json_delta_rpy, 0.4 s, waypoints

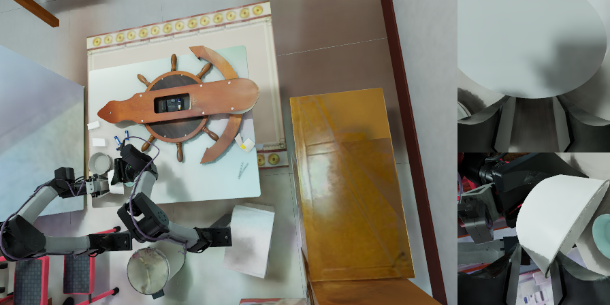R 270 127 104, -15 95 -27, 3 -27 -96, 32. L 262 208 19, 11 -78 -62, -99 -14 1, 44. Camera 231 -523 1059, 12 16 -98, -8 -98 -17

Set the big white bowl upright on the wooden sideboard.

{"right": {"position": {"x": 0.5, "y": 0.2, "z": 0.4}, "rotation": {"roll": 0.1, "pitch": -0.1, "yaw": -0.2}, "grip": 0.18}, "left": {"grip": 0.50}}
